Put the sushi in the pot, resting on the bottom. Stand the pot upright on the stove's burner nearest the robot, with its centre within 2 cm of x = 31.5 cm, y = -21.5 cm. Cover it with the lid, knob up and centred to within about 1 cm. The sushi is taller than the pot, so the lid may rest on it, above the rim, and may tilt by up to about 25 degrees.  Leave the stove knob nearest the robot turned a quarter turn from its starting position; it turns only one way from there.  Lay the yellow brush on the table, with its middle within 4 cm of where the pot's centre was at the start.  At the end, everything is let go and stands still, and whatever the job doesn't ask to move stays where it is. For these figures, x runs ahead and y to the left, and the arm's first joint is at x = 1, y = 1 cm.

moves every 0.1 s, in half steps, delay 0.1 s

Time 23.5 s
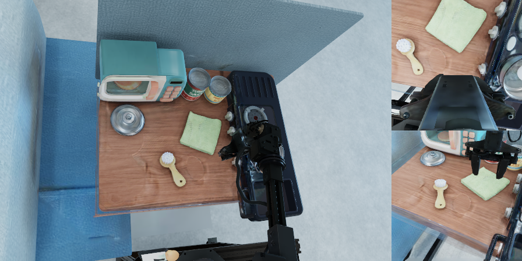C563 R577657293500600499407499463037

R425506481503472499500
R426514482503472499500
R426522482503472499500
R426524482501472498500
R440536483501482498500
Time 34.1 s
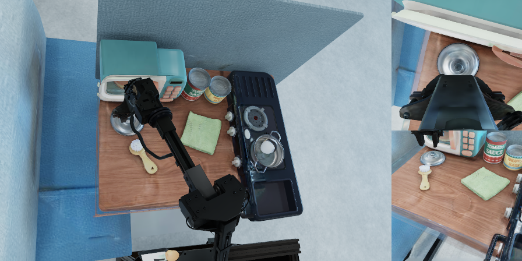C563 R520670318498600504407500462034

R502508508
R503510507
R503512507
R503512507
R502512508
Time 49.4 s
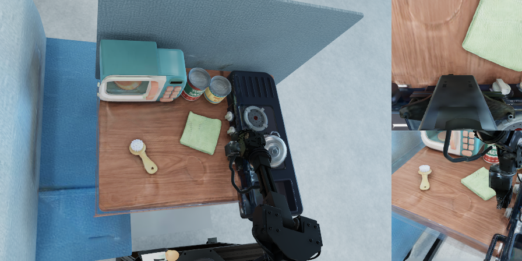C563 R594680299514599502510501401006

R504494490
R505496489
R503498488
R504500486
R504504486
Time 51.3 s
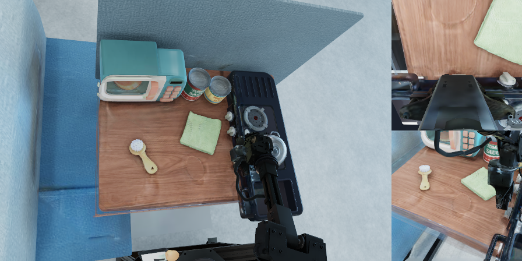C563 R595668295513599499511498401039

R507378511506500509512
R522386514506500509500
R535394515504500509500
R550402515503502511500
R557408515504502509500
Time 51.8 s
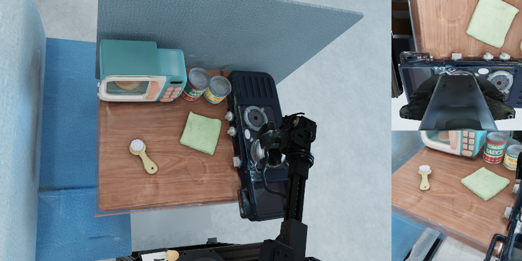C563 R601640297506600501511501401050

R546436510502502508500
R532458509500502507500
R513482506
R501496506
R492498505
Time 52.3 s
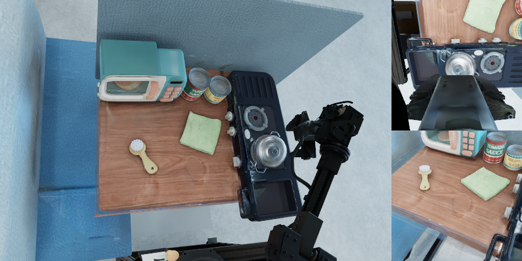C563 R610631298504600501509501400050

R490498505
R491496504
R490498505
R492498505
R496500502
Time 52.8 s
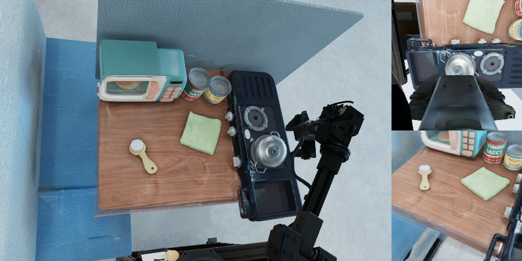C563 R609631298503600501509501400050

R496500502
hold
hold
hold
hold
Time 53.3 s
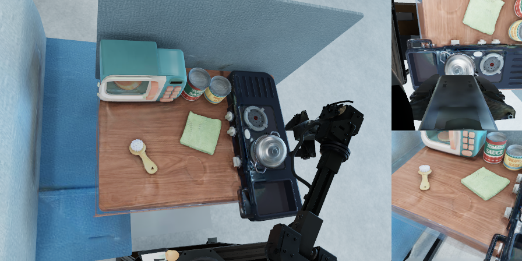C563 R609631298503600501509501400050

hold
hold
hold
hold
hold
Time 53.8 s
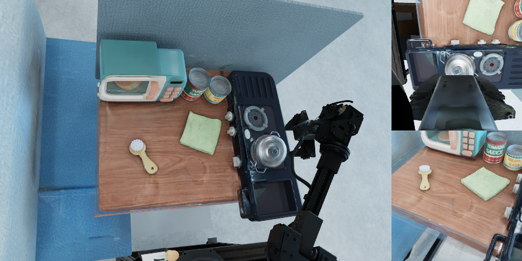C563 R609631298503600501509501400050

hold
hold
hold
hold
hold
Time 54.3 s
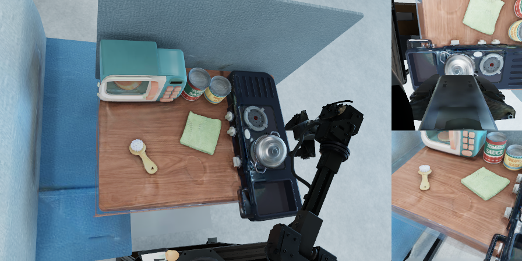C563 R609631298503600501510501400050

done
